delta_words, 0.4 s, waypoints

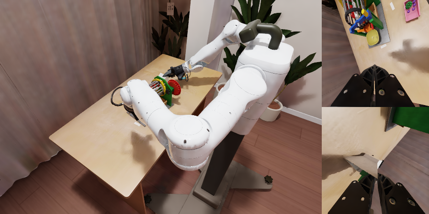R 21 781 1157, -90 44 3, -40 -79 -46, 3. L -159 649 657, -25 83 50, 42 55 -72, 0. Camera 856, 0 69 72, 100 0 0

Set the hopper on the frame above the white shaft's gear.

R right 3 up 76 near 12 tipaway 8 ccw 6 close 3 L right 0 tipaway 0
